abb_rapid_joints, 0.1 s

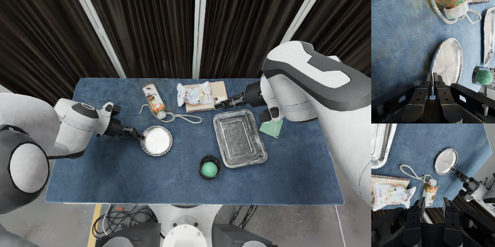R joints -12 -1 11 -133 57 120 66, 509 -117 249, 8 72 -69, -56 61 57, 30. L joints 16 26 -3 -130 -53 123 19, 458 209 34, -9 -73 -68, -11 -67 74, 3. Camera 187 -10 854, 38 2 -92, 2 -100 -2
T_ROB_R: MoveAbsJ [-12.3,-1.3,10.9,-133.2,57.3,120.3,65.7], vmax, fine, tool0;
T_ROB_R: g_MoveTo 29.8;
T_ROB_L: MoveAbsJ [15.9,26.5,-3.3,-129.8,-53.0,122.5,19.2], vmax, fine, tool0;
T_ROB_L: g_MoveTo 3.2;

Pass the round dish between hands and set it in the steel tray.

T_ROB_R: MoveAbsJ [-11.5,0.8,11.7,-131.0,54.2,117.0,76.8], vmax, fine, tool0;
T_ROB_R: g_MoveTo 30.0;
T_ROB_L: MoveAbsJ [16.3,15.1,-2.4,-135.4,-52.4,119.0,12.7], vmax, fine, tool0;
T_ROB_L: g_MoveTo 0.2;
